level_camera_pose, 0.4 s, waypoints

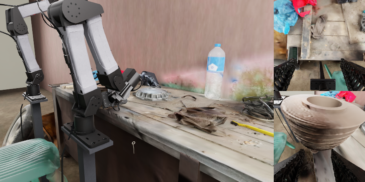R -124 245 825, -39 42 82, 88 -9 46, 58. L -407 -18 1247, 35 88 31, 66 -1 -75, 94. Camera 292, 0 23 97, 100 -1 0
R469561456461542582588491546058 L398495562535588531566499425094

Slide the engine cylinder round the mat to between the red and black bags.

R467555461459534585586484548057
